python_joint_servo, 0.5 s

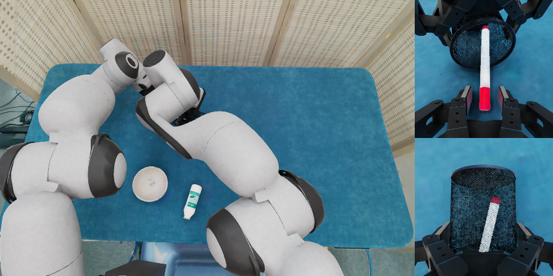R joints 27 61 13 -59 -23 105 101, 621 123 42, -7 -27 -96, -98 22 1, 81. L joints 7 59 3 -70 -38 98 95, 652 206 21, -31 -63 -71, -90 43 0, 36. Camera 244 6 876, 35 6 -93, 14 -99 -1
right.servo_j([0.469, 1.063, 0.232, -1.026, -0.399, 1.834, 1.761])
right.gripper.move(0.081)
left.servo_j([0.123, 1.038, 0.049, -1.218, -0.662, 1.702, 1.661])
left.gripper.move(0.036)

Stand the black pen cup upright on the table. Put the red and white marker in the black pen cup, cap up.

right.servo_j([0.457, 1.040, 0.233, -1.075, -0.398, 1.874, 1.768])
right.gripper.move(0.040)
left.servo_j([0.131, 1.037, 0.041, -1.222, -0.668, 1.702, 1.662])
left.gripper.move(0.000)
